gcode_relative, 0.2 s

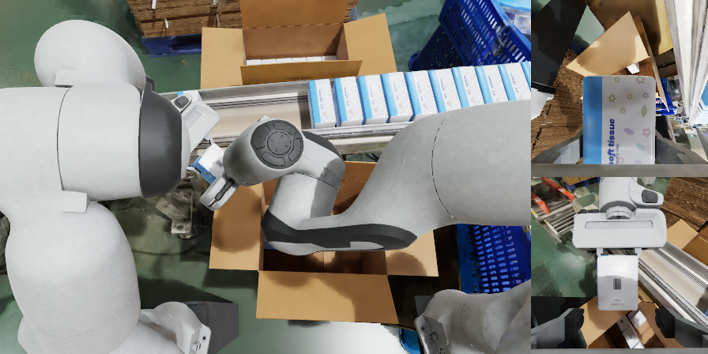R 323 156 220, 25 32 -92, 78 -63 -1, 77. L 381 230 146, -57 -70 -43, 77 -64 2, 48. Camera 49 80 906, 35 1 -94, -4 -100 -3

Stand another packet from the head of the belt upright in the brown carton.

T1 G91 G1 X1.3 Y3.5 Z3.5 A-0.3 B-0.4 C0.9 S77.9
T2 G91 G1 X-4.3 Y-3.2 Z-1.0 A-0.4 B1.4 C0.8 S44.0
